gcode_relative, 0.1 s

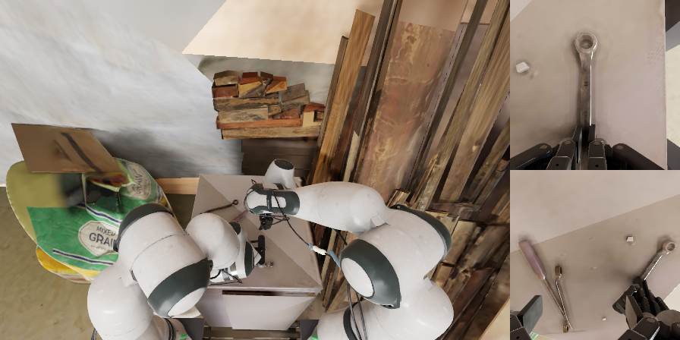R 424 -18 160, -12 24 -96, -90 -44 0, 89. L 286 9 14, 0 -18 -98, -100 1 0, 11. Camera -61 11 1107, 63 -2 -78, 1 -100 3

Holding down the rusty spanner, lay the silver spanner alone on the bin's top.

T1 G91 G1 X0.0 Y0.0 Z0.0 A0.0 B0.0 C0.0 S88.7
T2 G91 G1 X-1.0 Y1.0 Z0.2 A0.0 B0.0 C0.5 S39.6
